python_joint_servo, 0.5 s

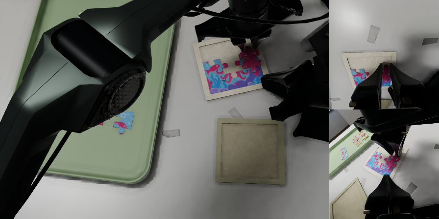R joints 19 127 -39 -48 -49 32, 321 -55 15, 35 75 -56, 70 -61 -37, 0. L joints -39 148 -125 0 70 -54, 392 -21 18, 0 -2 -100, 26 -97 2, 15. Camera 1 0 709, 36 15 -92, 6 -99 -14
right.servo_j([0.331, 2.224, -0.687, -0.839, -0.853, 0.562])
right.gripper.move(0.000)
left.servo_j([-0.680, 2.589, -2.189, -0.005, 1.221, -0.950])
left.gripper.move(0.015)

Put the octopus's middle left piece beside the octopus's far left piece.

right.servo_j([0.334, 2.219, -0.688, -0.849, -0.825, 0.589])
left.servo_j([-0.664, 2.427, -1.925, -0.007, 1.058, -0.170])
left.gripper.move(0.045)
